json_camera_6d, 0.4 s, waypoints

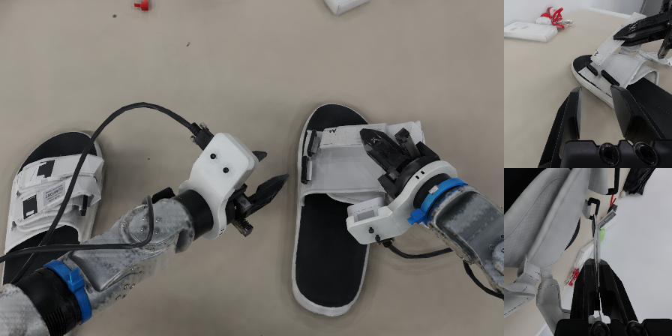R 136 -35 663, -47 -56 69, -49 -48 -73, 2. L 22 1 653, 72 -39 58, 65 67 -35, 31. Camera 661, 0 -45 -89
{"right": {"position": [0.136, -0.035, 0.663], "rotation": [-0.738, 0.673, 0.047, -0.487, -0.484, -0.727], "gripper": 0.002}, "left": {"position": [0.022, 0.001, 0.653], "rotation": [0.250, -0.626, -0.738, 0.653, 0.672, -0.350], "gripper": 0.031}}

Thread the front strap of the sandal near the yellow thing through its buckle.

{"right": {"position": [0.133, -0.034, 0.663], "rotation": [-0.734, 0.678, 0.040, -0.486, -0.484, -0.728], "gripper": 0.000}, "left": {"position": [0.021, 0.002, 0.653], "rotation": [0.253, -0.623, -0.740, 0.648, 0.677, -0.349], "gripper": 0.032}}
